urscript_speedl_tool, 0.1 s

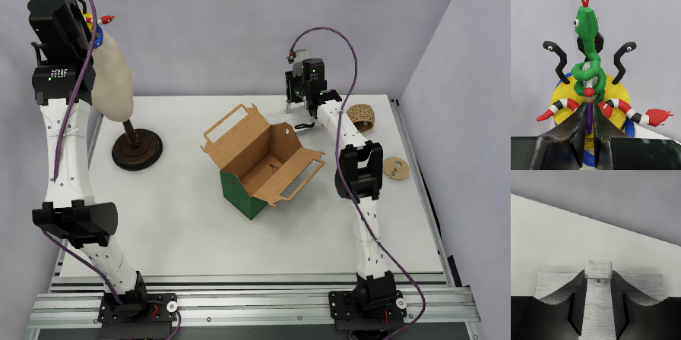R 129 811 825, -30 48 83, 94 1 33, 26. L -406 438 657, -43 -1 90, 90 0 43, 7. Camera 952, 1 85 53, 100 -1 0

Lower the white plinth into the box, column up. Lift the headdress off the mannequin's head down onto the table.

speedl(in_tool([0.060, 0.033, -0.108, -0.05, -0.09, 0.00]), a=5) # right
rq_move(255) # right
speedl(in_tool([0.026, -0.001, -0.001, 0.00, 0.07, 0.00]), a=5) # left
rq_move(255) # left
